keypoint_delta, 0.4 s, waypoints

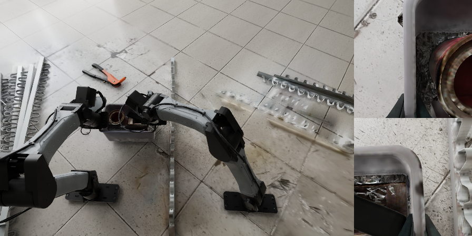R -85 724 484, -1 87 49, 100 2 -1, 9. L -315 722 457, 1 91 42, 100 -1 1, 8. Camera 828, 1 83 56, 100 -1 0

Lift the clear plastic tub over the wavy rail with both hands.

R502499499510501499492501500 L500502499490501500507500500
